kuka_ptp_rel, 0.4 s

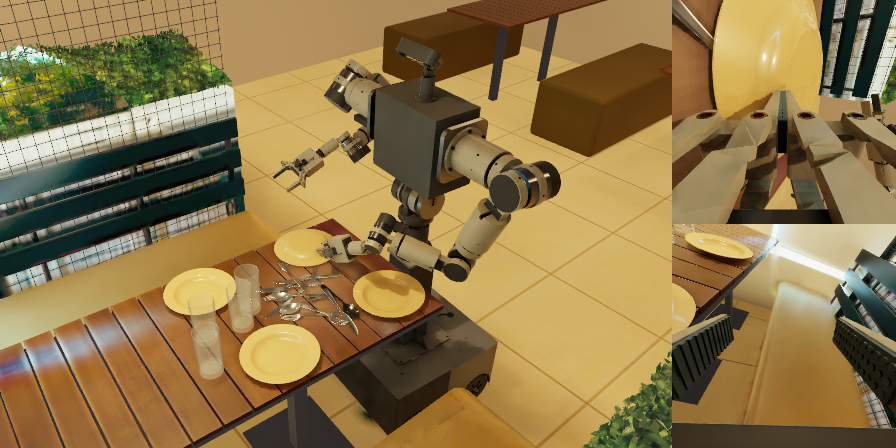R joints 46 -94 80 118 -55 -9 -151, 286 -447 120, 93 1 -37, 12 -95 28, 76. L joints -94 -111 148 -83 -21 52 -55, 321 -112 36, 7 -85 -53, 4 -53 85, 0. Camera 1206 1304 1285, -46 -69 -56, -83 56 0

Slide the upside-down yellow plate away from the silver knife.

L: PTP_REL {A1 -2.02, A2 -1.63, A3 1.96, A4 4.87, A5 0.03, A6 -3.27, A7 -1.93}
